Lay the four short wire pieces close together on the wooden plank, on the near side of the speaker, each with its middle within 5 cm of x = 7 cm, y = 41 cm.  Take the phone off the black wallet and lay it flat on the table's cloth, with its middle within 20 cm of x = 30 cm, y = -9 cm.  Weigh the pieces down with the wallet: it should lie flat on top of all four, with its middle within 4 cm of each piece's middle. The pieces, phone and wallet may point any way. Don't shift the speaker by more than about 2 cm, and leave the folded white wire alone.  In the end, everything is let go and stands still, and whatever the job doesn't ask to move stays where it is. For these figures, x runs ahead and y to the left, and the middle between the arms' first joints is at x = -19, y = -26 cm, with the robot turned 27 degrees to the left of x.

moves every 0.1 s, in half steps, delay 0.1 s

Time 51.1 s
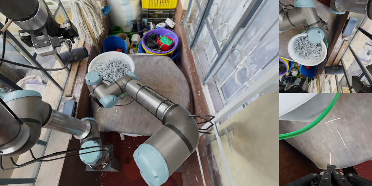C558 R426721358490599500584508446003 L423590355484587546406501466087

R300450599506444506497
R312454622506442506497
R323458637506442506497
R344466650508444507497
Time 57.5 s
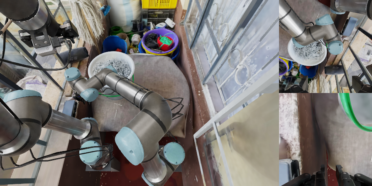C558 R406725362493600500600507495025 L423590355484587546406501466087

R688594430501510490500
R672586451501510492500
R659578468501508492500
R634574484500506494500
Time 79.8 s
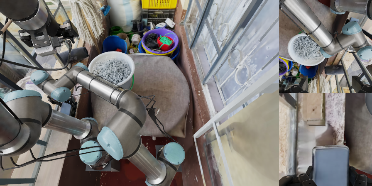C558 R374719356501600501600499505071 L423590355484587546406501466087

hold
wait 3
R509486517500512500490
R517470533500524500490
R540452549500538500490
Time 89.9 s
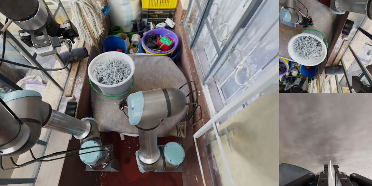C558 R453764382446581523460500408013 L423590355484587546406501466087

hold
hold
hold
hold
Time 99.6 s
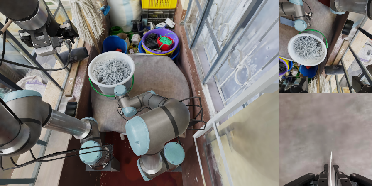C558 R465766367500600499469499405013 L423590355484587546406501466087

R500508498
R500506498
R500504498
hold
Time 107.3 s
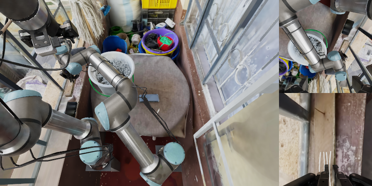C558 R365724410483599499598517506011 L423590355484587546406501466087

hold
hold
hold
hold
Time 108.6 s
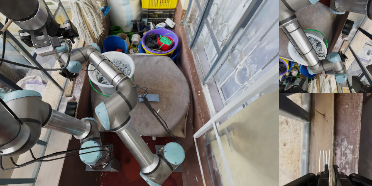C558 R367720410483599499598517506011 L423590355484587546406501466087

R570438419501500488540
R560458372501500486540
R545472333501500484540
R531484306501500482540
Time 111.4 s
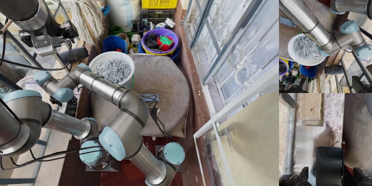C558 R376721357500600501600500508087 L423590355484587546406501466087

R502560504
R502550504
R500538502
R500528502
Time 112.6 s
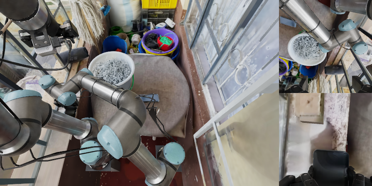C558 R376730357500600500600500510065 L423590355484587546406501466087

R502504502500500500460
R502502502500500500460
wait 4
R502490500
R502480500
R502464500
R502450500
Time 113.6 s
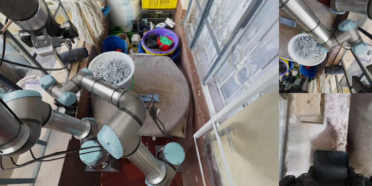C558 R376730357501600500599499510065 L423590355484587546406501466087

R500446502
R498446502
R498460502
R498472502
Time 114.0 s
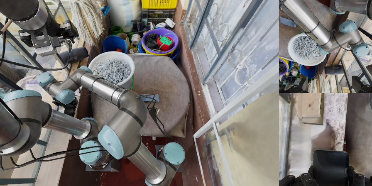C558 R376725357501600500599499510065 L423590355484587546406501466087

R500480502
R500486502
R500490502
R500494500
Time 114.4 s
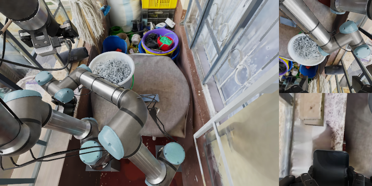C558 R376723357501600500599499510065 L423590355484587546406501466087

hold
hold
hold
hold
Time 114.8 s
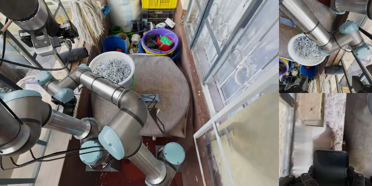C558 R376722357500600500600500510065 L423590355484587546406501466087

hold
R498500522
R496496546500502502490
R493490588500502506490
R492486624499502510490
R488486660499502512490
R486486687499502514490
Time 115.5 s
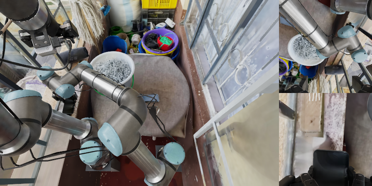C558 R375721366498600501600502509065 L423590355484587546406501466087

R483490699499504514490
R482494705499504516490
R479500693499504514490
R476502677499502514490
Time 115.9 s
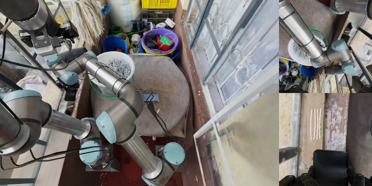C558 R373719389492600500599508508065 L423590355484587546406501466087

R461506641497502508490
R447508610498500502490
R446514576498500498490
R448520548500500494490
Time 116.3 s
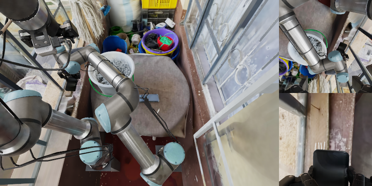C558 R369719407488599500599512507065 L423590355484587546406501466087

R462526527501500492490
R473530514501500492490
R484532505501500492490
R490532503501500492490
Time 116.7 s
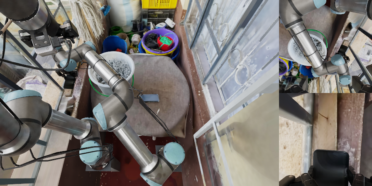C558 R364721412491600500599509507065 L423590355484587546406501466087

R494524500500500494490
R496518500
R498512500
R498508500
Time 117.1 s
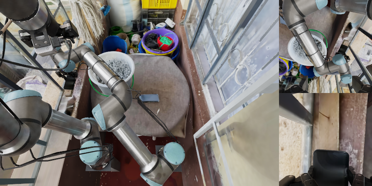C558 R363724412493600501600507506065 L423590355484587546406501466087

R500506500
R500504498
R500504498
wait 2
R500502500498500500522
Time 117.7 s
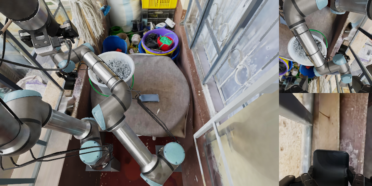C558 R363724412494600501600506507065 L423590355484587546406501466087

R500502500498500500522
R500500500498500500522
R500498500500500500522
R500498502500500500520
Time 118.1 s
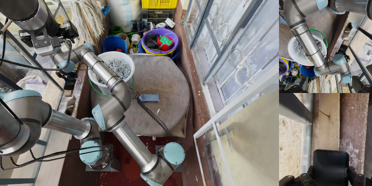C558 R363725412494600500600506507076 L423590355484587546406501466087

hold
hold
hold
hold
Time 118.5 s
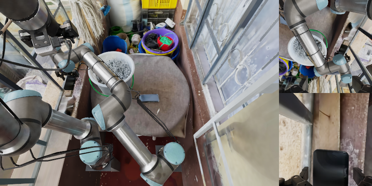C558 R363725412494600500600506507087 L423590355484587546406501466087

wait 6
R502484500500500504500
R502468500499500510500
R510440497499500516500
R518412495500500524500
R539398483500500524500
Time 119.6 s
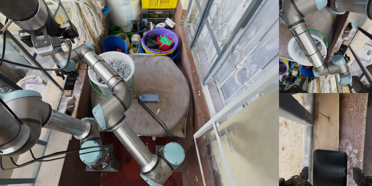C558 R363722412491600500599509506087 L423590355484587546406501466087

R558392470500500524500
R567400461498500520500
R572412455499500516500
R561430461499500512500
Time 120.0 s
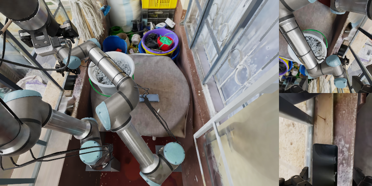C558 R369710410481598499598519506087 L423590355484587546406501466087

R553446466499500510500
R536462477500500506500
R523476484
R513484491
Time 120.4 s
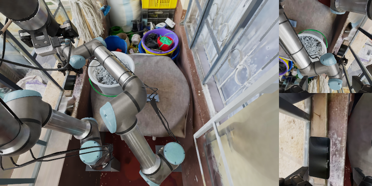C558 R375704406477597499597523506087 L423590355484587546406501466087

R506490494
R502492498
R500494498
R500494498
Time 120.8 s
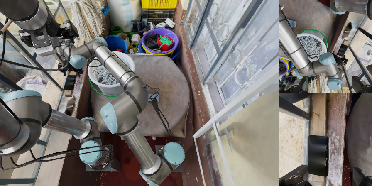C558 R376703405477597499597523506087 L423590355484587546406501466087

hold
hold
hold
hold
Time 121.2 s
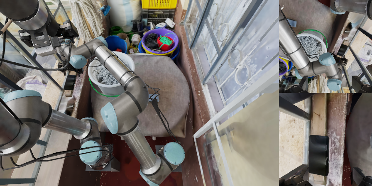C558 R376702405477597499597523506087 L423590355484587546406501466087

hold
hold
hold
hold
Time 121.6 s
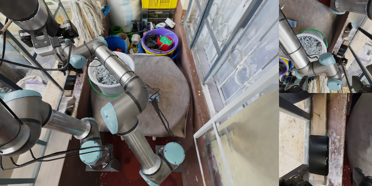C558 R376702405477597499597523506087 L423590355484587546406501466087

hold
hold
hold
hold
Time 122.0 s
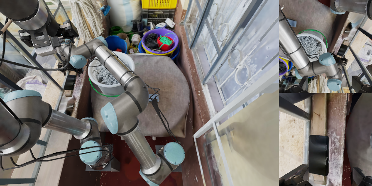C558 R376702405477597499597523506087 L423590355484587546406501466087

hold
hold
hold
hold
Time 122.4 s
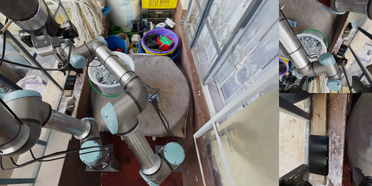C558 R376702405477597499597523506087 L423590355484587546406501466087

done
